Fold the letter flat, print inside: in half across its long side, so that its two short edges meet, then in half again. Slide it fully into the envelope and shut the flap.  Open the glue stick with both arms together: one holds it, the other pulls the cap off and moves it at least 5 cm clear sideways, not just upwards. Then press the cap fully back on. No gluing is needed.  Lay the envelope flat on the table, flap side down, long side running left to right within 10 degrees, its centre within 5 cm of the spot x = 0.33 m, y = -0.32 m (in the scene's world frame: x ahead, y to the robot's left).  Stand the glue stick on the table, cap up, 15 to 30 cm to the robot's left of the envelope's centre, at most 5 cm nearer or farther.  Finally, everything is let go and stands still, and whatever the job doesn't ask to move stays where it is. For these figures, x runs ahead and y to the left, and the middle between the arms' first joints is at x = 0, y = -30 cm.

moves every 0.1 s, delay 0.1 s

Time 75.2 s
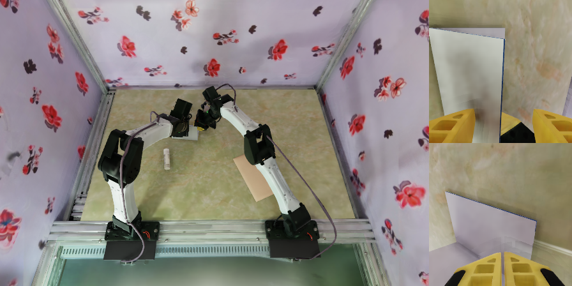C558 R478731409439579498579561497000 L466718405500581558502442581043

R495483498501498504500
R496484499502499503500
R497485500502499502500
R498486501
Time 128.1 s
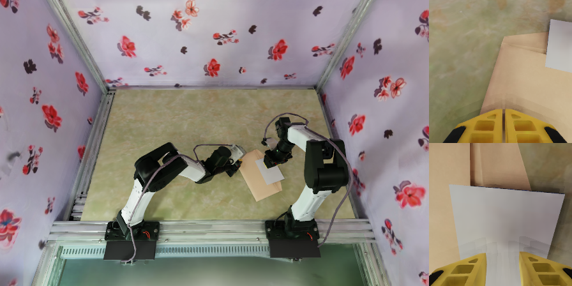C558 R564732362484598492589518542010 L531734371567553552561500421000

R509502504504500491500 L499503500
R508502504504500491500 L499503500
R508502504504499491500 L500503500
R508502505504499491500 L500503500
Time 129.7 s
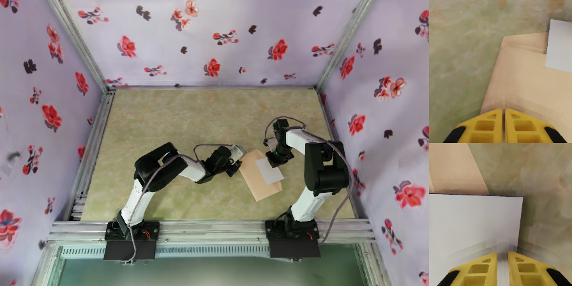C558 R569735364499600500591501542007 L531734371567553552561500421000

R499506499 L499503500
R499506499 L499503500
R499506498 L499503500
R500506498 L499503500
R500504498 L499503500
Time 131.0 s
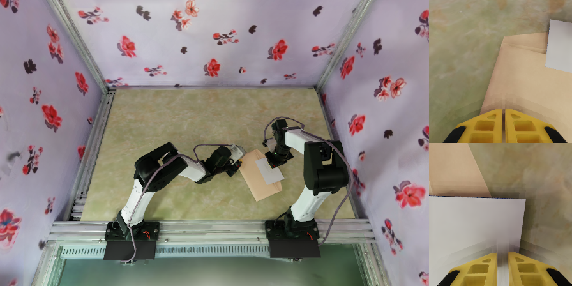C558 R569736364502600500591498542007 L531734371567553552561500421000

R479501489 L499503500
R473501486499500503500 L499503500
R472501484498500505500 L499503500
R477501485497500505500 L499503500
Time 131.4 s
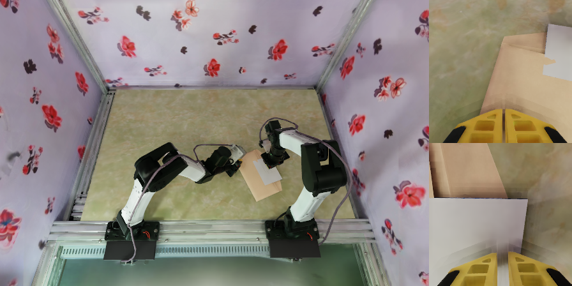C558 R564736363506600502590493543006 L531734371567553552561500421000

R480501485497501506500 L499503500
R481501485497501506500 L499503500
R480500484497500506500 L499503500
R481499484496500506500 L499503500
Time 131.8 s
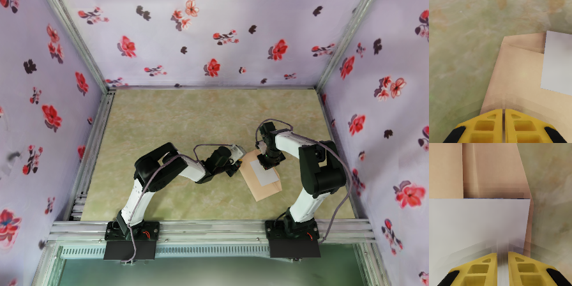C558 R561736362507600503590493543006 L531734371567553552561500421000

R484499486496500506500 L499503500
R485499486496500506500 L499503500
R484499485496500506500 L499503500
R484499485496500506500 L499503500
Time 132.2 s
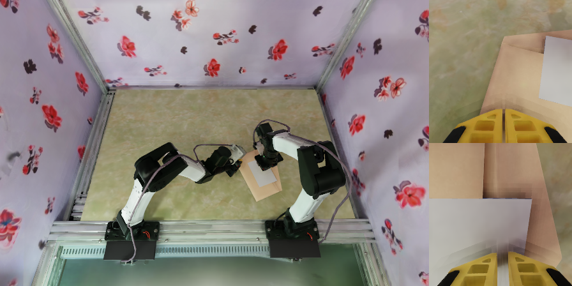C558 R559736361506600503590493542006 L531734371567553552561500421000

R487499486496500506500 L499503500
R490499487496500506500 L499503500
R491499487496499506500 L499503500
R491499487496499506500 L499503500
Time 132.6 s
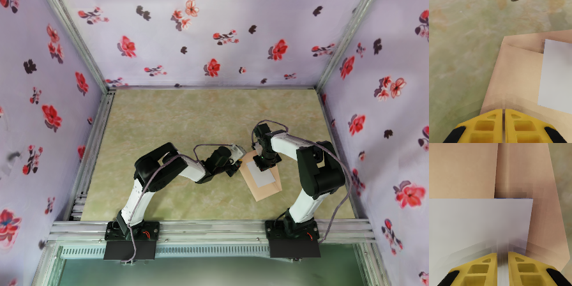C558 R558736361506600503591493542006 L531734371567553552561500421000

R500500500500500500500 L499503500
L499503500
L499503500
L499503500
L499503500
L499503500
L499503500
L499503500
L499503500
L499503500
L499503500
L499503500
R499499499498500502500 L499503500
R499497499497500503500 L499503500
R498494499496500505500 L499503500
R498491499494500507500 L499503500
R498488498493499509500 L499503500
R498485497493499512500 L499503500
R500485495492499516500 L499503500
R501486493491498520500 L499503500
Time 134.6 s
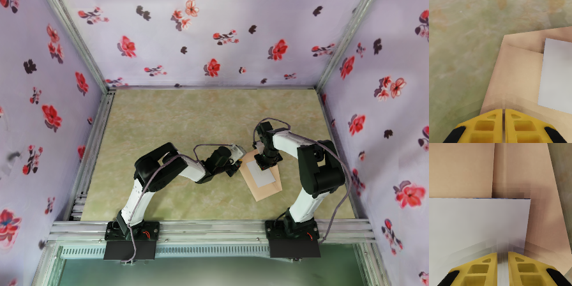C558 R558735361500600498591501541006 L531734371567553552561500421000

R500487493491498520500 L499503500
R497488494492497519500 L499503500
R493489495494496515500 L499503500
R492489496496497511500 L499503500
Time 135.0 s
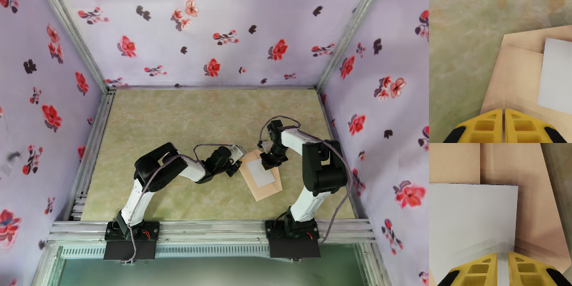C558 R560734360487599491590516540006 L531734371567553552561500421000

R493489497498498508500 L499503500
R495489499498499507500 L499503500
R496489499498499506500 L499503500
R496489500499499505500 L499503500
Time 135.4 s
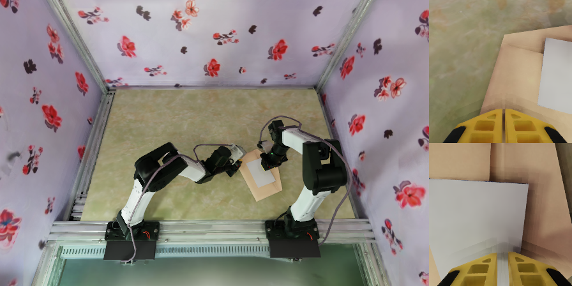C558 R559734359483598490589519541006 L531734371567553552561500421000

R497491500499499504500 L499503500
R498494498499499503500 L500503500
R499496498 L499503500
R500497500 L499503500
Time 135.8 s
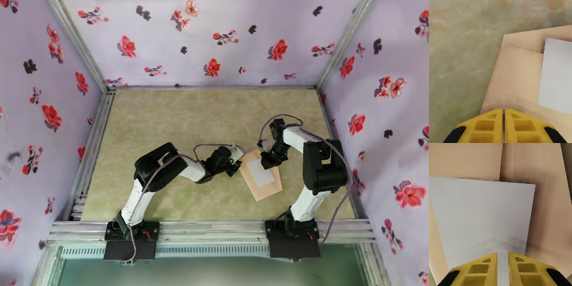C558 R559732359480597488588523541006 L531734371567553552561500421000

R500498501 L499503500
R500498502 L499503500
R501498502 L499503500
R501498502 L499503500
R501498502 L499503500
R500499502 L499503500
L499503500
R500499501501500500540 L499503500
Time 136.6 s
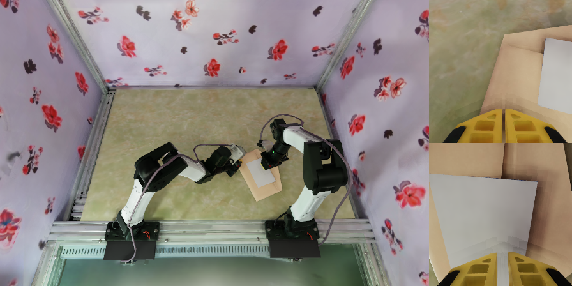C558 R559732359480597487588524541006 L531734371567553552561500421000

R500500501501500500540 L500503500
R500501501501500500524 L499503500
R500503501 L500503500
R500506501 L500503500
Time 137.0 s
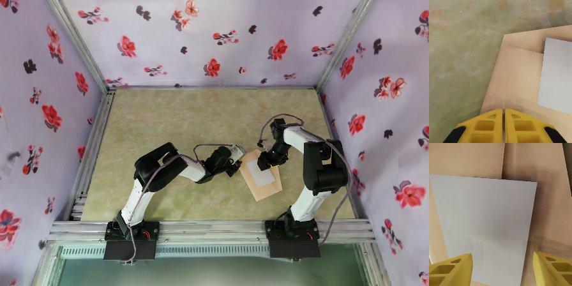C558 R559731359480597488588524541048 L531734371567553552561500421000

R500509501 L499503500
R500511501 L499503500
R500514501 L500503500
R500515500 L500503500
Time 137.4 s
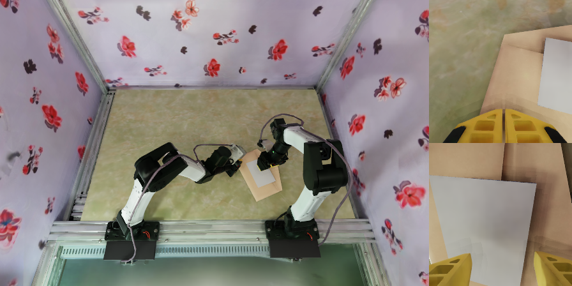C558 R558732360479597489588523542048 L531734371567553552561500421000

R501516498 L500503500
R501516497 L499503500
R501515496 L500503500
R501514497 L499503500
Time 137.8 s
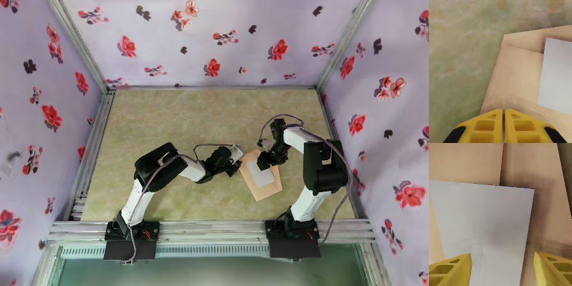C558 R558732360479597490588523542048 L531734371567553552561500421000

R501514496 L500503500
R501513496 L500503500
R501513496 L499503500
R501512496 L500503500
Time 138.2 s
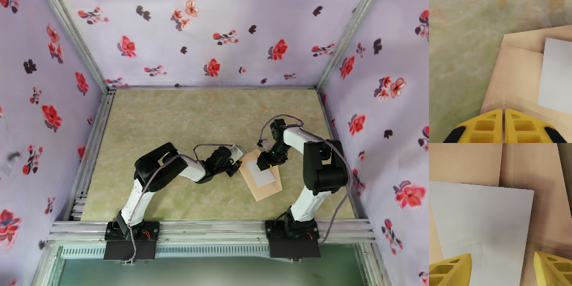C558 R558733360479597490588523542048 L531734371567553552561500421000

R500508498 L500503500
R500504500 L500503500
R500503500 L499503500
R497503499 L499503500
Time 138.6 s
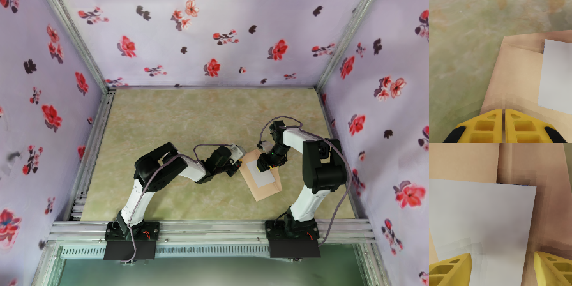C558 R559735359479597489588523541048 L531734371567553552561500421000

R495503497 L500503500
R490502494 L500503500
R486501492 L500503500
R482500490 L499503500
R479498488 L500503500
R479496489 L500503500
R478495488498500503500 L500503500
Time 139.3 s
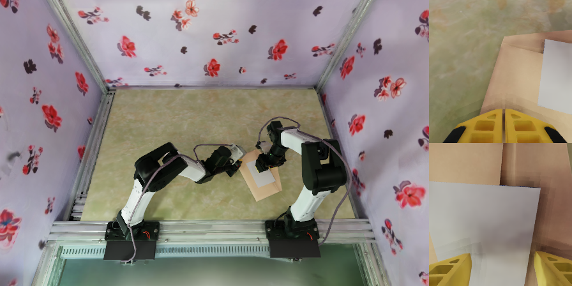C558 R557735359483598491589519542049 L531734371567553552561500421000

R480494488498501503500 L499503500
R480493488498501504500 L500503500
R481492488498500504500 L500503500
R483492488498501503500 L499503500
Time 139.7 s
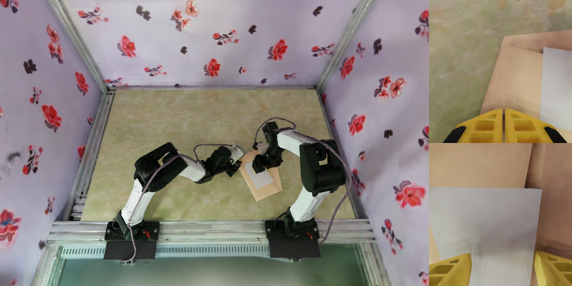C558 R554735358483598490589519542049 L531734371567553552561500421000

R482492488498501503500 L500503500
R484492489498500503500 L500503500
R487492491498500503500 L499503500
R491492492499501503500 L499503500
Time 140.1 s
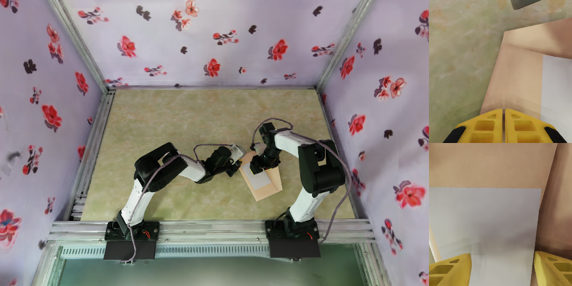C558 R551735356482598490589520542049 L531734371567553552561500421000

R492492493499501503500 L499503500
R500500500500500500500 L500503500
L499503500
L499503500
L500503500
L500503500
L499503500
L500503500
L500503500
L499503500
L500503500
L500503500
L500503500
R502495500502501501500 L500503500
R505489500504501502500 L499503500
R512481503509502503500 L499503500
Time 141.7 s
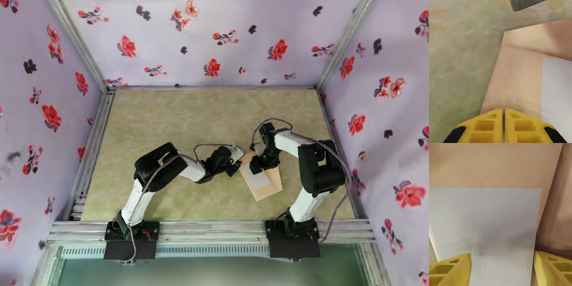C558 R551735356482598490589521541049 L531734371567553552561500421000

R518472505514503503500 L499503500
R528470514520504503500 L500503500
R533474519523503502500 L500503500
R536485522523501502500 L499503500
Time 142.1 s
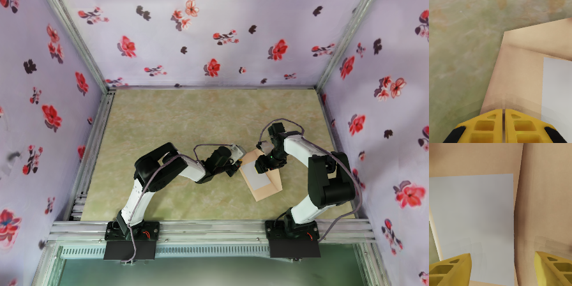C558 R559728357478598505590518539049 L531734371567553552561500421000

R535493523522500502500 L499503500
R524503521517498504500 L499503500
R513508519513497505500 L500503500
R500508516509496507500 L499503500
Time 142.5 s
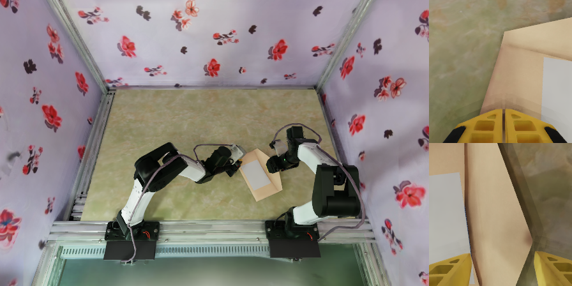C558 R568730360476596517591516538049 L531734371567553552561500421000

R494510511506497508500 L499503500
R489506507504498506500 L499503500
R487502504504499504500 L499503500
R486495504504500503500 L500503500
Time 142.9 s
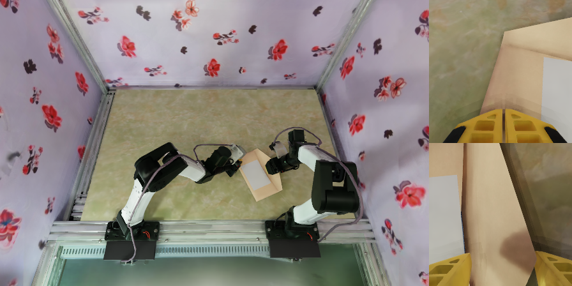C558 R566734360470594517589521540049 L531734371567553552561500421000

R484491503504500502500 L499503500
R483487502504500501500 L499503500
R484484502505501501500 L500503500
R487486501505502499500 L500503500
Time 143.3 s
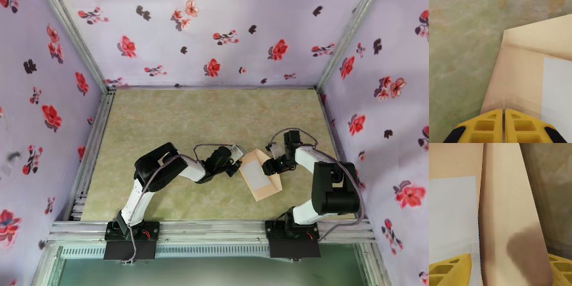C558 R561733359469593518588522542049 L531734371567553552561500421000

R490490500505503497500 L499503500
R492493499504503495500 L500503500
R497495502505503495500 L500503500
R503495507507503491500 L500503500
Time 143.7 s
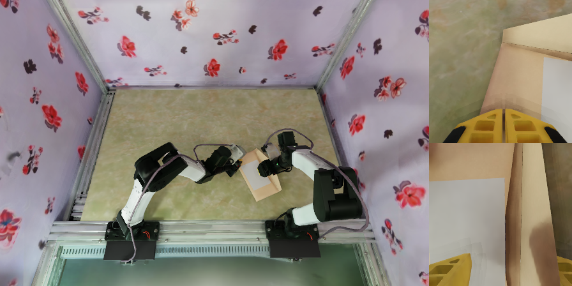C558 R557732356469594518588521543049 L531734371567553552561500421000

R507496509510503487500 L499503500
R509496512511503485500 L499503500
R512495514512503485500 L500503500
R512493516511504489500 L500503500
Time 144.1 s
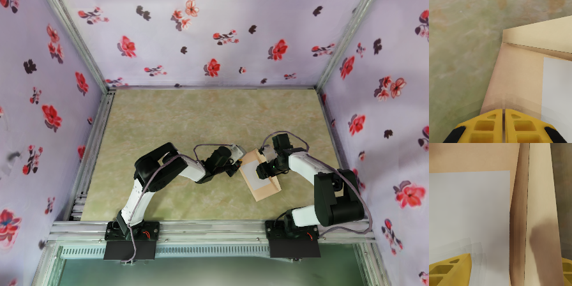C558 R557733355479596520589510544049 L531734371567553552561500421000

R510492515509503492500 L499503500
R507491514508503495500 L500503500
R505491512508502496500 L499503500
R504491512507502497500 L499503500
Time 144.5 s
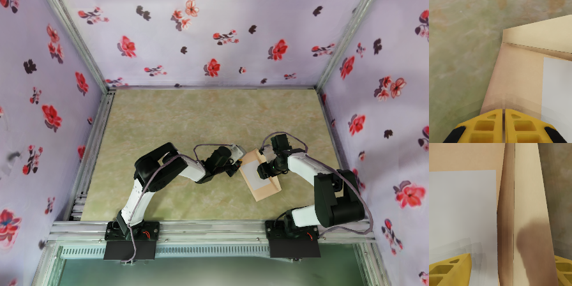C558 R559733356483596523590505543049 L531734371567553552561500421000

R503491512507502497500 L500503500
R502492510506502498500 L500503500
R501494508504501499500 L499503500
R501496505 L499503500
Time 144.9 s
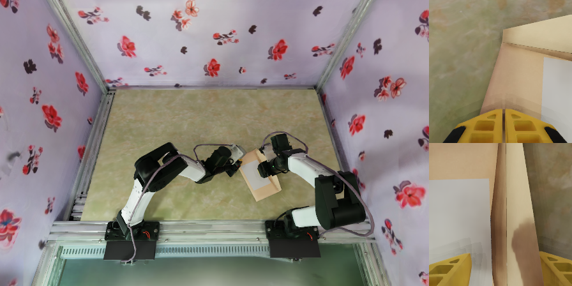C558 R560732358486595528591501542049 L531734371567553552561500421000

R500498503 L499503500
R500498502 L500503500
R500498502 L499503500
R499498502 L499503500
R499498502 L499503500
R500498502 L499503500
R500498502 L500503500
R499498502 L500503500
L499503500
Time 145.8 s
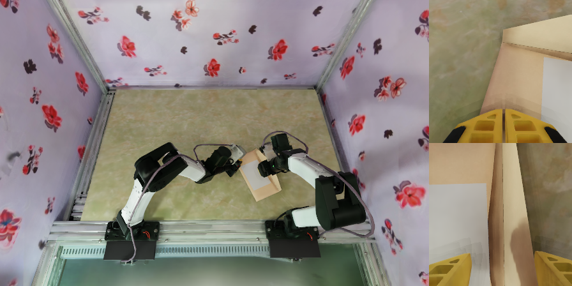C558 R560731359486595529591501542049 L531734371567553552561500421000

L499503500
L499503500
L499503500
R500501499500500500460 L499500500500501501540
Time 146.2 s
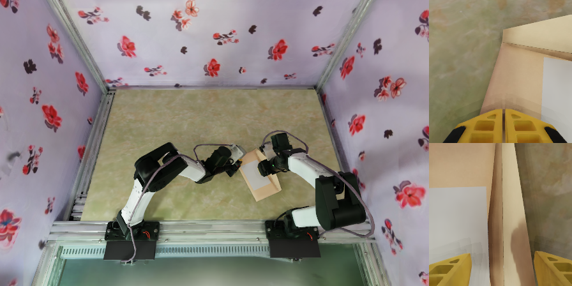C558 R560731359486595529591500542049 L531734371567553552561500421000

R500501499500500500460 L499497500500501501540
R500501499500500500470 L499490499500501501540
R500501499500500500490 L500482499500501500528
R498501498 L500474498500501500520
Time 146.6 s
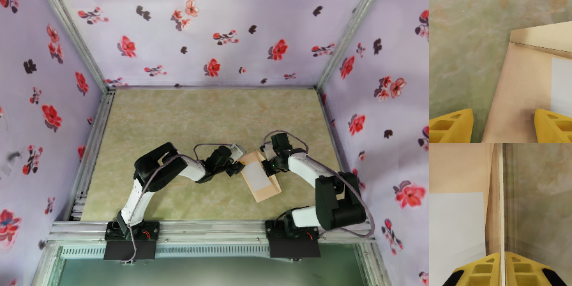C558 R560731359488595529591499542001 L530734371565555552562500422060

R498501498 L501467498501501498506
R498500498 L496462495504500495500
R498500498 L492458493507499492500
R497494498500501501499 L484456487511497487500
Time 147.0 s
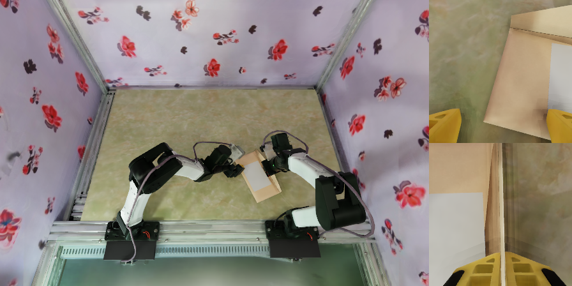C558 R560731359487595529591499542001 L526734367561562549562500422066

R496489497499503501499 L480454486514495484500
R497490497 L492450496515495482500
R497484496498504500499 L494444500517494479500
R497478494497506499499 L491442500519492476500
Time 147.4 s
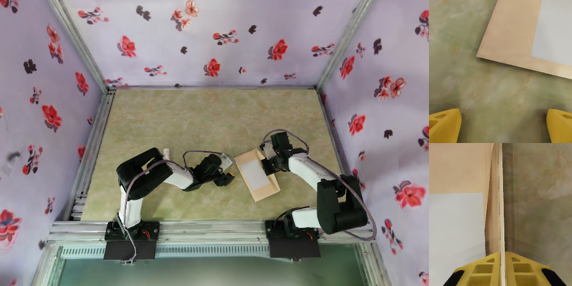C558 R559728360486594532592500540001 L516736359559563550564502423066

R498481493497505498499 L495442502518493477500
R499479493497507498499 L493440501519492476500
R501480490495509497499 L491438500520492475500
R503484491495508496499 L494439502519493475500
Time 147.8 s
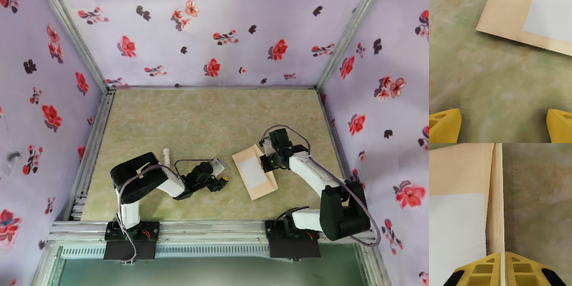C558 R556720360484593532593503536001 L507735353559558557567504426066

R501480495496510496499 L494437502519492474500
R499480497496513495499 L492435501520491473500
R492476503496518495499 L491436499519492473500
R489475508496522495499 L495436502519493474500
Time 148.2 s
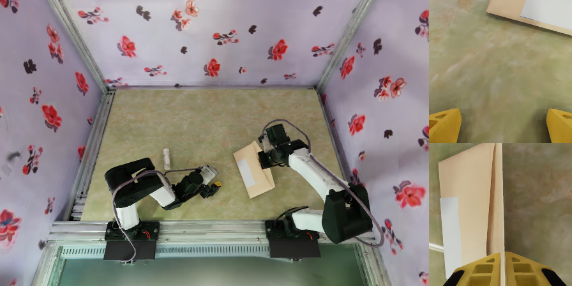C558 R551712361486593534596504528001 L499734347558552562570506429066

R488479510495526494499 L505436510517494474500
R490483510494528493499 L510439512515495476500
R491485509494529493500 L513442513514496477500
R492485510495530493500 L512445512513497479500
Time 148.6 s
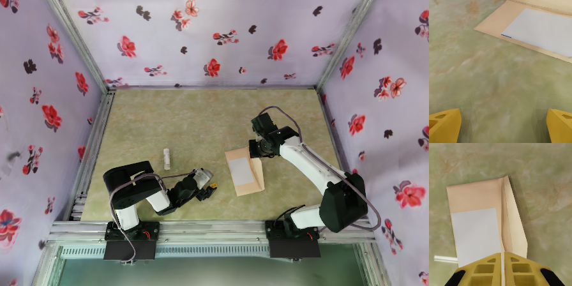C558 R542703366492593535600506508000 L497731347559546567573506431066

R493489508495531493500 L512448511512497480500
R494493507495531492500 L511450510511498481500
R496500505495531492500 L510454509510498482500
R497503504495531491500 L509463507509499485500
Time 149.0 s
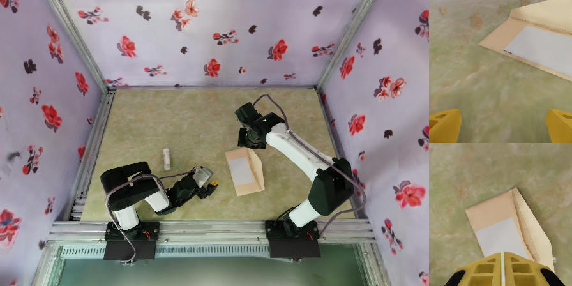C558 R533697371499594535598508482000 L499725348561538569574504433066

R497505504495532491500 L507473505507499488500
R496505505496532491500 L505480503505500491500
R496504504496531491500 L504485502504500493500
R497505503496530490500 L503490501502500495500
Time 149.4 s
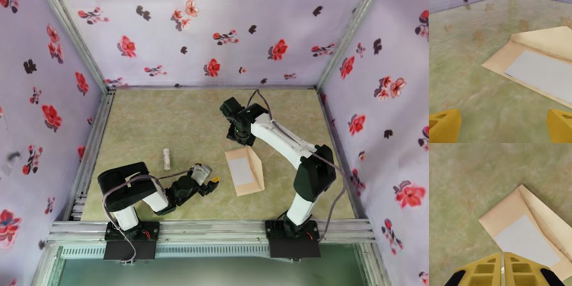C558 R526696374507595531589508455000 L500720350563530572575502434066

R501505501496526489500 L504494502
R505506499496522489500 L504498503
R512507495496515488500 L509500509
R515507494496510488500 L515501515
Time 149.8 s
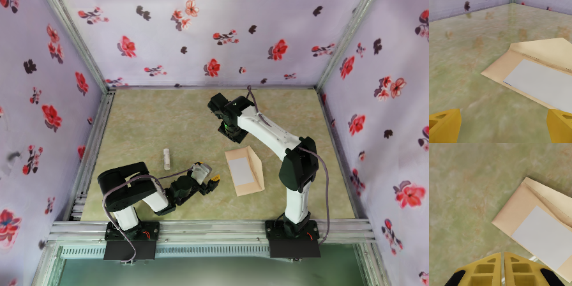C558 R521696377512595527577508437000 L500718350564527572575500434066

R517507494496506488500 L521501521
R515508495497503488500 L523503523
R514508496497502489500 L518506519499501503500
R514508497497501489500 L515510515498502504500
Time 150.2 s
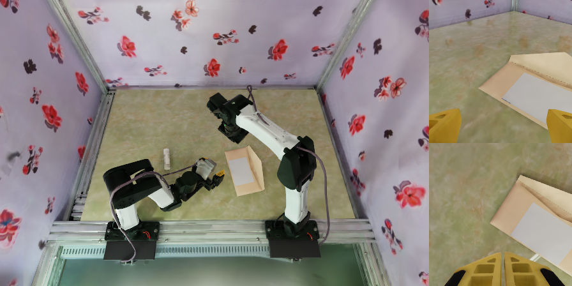C558 R522696376515595526574507433000 L506715356563523574576499435066

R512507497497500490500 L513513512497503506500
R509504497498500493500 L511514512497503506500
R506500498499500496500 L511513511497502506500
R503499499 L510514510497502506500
